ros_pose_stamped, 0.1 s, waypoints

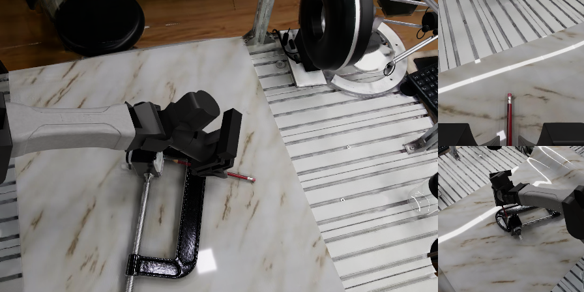R 627 20 29, 70 -30 -64, -40 -92 0, 24. Camera 482 -291 819, 17 42 -89, 96 -25 7
pose: {position: {x: 0.6272, y: 0.0195, z: 0.0288}, orientation: {x: 0.888, y: -0.183, z: 0.414, w: 0.085}}
gripper: {position: 0.0239}

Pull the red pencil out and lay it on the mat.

pose: {position: {x: 0.6262, y: 0.0194, z: 0.0178}, orientation: {x: 0.891, y: -0.181, z: 0.406, w: 0.089}}
gripper: {position: 0.0234}
